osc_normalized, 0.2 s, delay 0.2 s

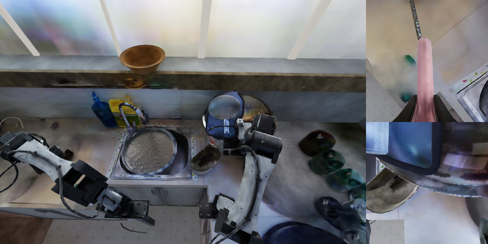R 196 -273 314, 47 2 -88, 0 -100 -2, 98. L 140 512 233, 17 19 -97, 80 -60 2, 14. Camera -122 -49 887, 62 1 -79, 2 -100 0

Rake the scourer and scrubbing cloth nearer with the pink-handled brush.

[0.000, 0.000, 0.000, 0.000, 0.000, 0.000, -1.00, 0.001, 0.015, 0.008, 0.001, -0.002, -0.008, 1.00]
